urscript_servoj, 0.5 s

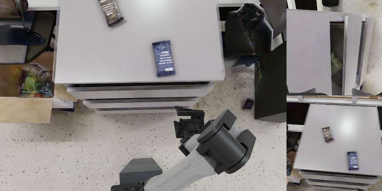R joints -53 141 34 47 -31 49, 266 -161 -167, 67 -3 -74, -74 5 -68, 73. Camera 147 -13 742, 23 -2 -97, -8 -100 0
servoj([-0.9285, 2.4571, 0.5903, 0.8251, -0.5478, 0.8606])
rq_move(2)

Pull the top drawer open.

servoj([-0.8180, 2.2629, 0.6116, 0.7762, -0.5546, 1.0243])
rq_move(1)
